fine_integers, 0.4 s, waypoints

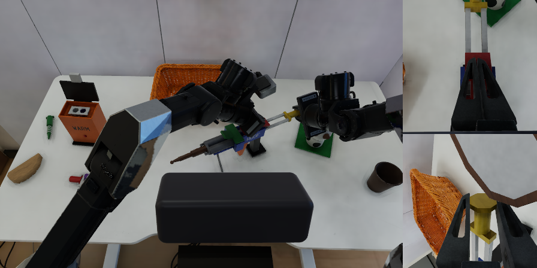R 466 -241 115, 70 16 -69, -63 -31 -71, 26. L 414 -127 148, 34 -69 -64, -90 -44 0, 4. Camera -39 20 694, 59 1 -80, 1 -100 0
46621,-24079,11533,-20421,13725,-7161,2581,41395,-12703,14786,21234,-13296,9895,371

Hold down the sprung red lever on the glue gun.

46824,-24276,11533,-20532,13683,-7223,1464,41395,-12703,15786,21460,-13328,9519,327
